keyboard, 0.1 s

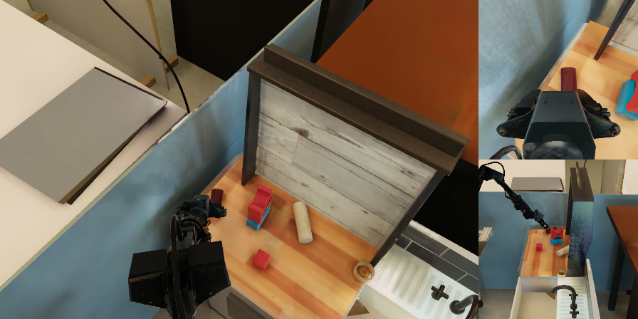R -75 791 410, 7 75 66, 99 0 -11, 46. Camera 843, 0 83 56, 100 0 0

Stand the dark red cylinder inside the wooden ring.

> d2 f1 x1
